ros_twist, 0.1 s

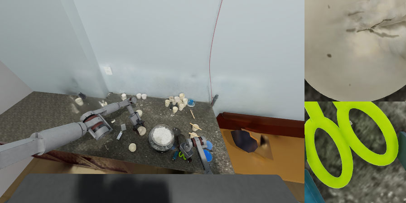R 370 -247 8, 9 -13 -99, -85 -53 0, 66. L 572 97 14, -34 -34 -88, -79 61 7, 70. Base. Camera 115 1 889, 69 0 -73, 0 -100 0

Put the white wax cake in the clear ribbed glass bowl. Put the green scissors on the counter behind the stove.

right_twist: {linear: {x: 0.000, y: 0.000, z: 0.000}, angular: {x: 0.00, y: 0.00, z: 0.00}}
right_gripper: {position: 0.025}
left_twist: {linear: {x: 0.000, y: 0.000, z: 0.000}, angular: {x: 0.00, y: 0.00, z: 0.00}}
left_gripper: {position: 0.029}
cmd_vel: {linear: {x: 0.000, y: 0.000}, angular: {z: 0.00}}
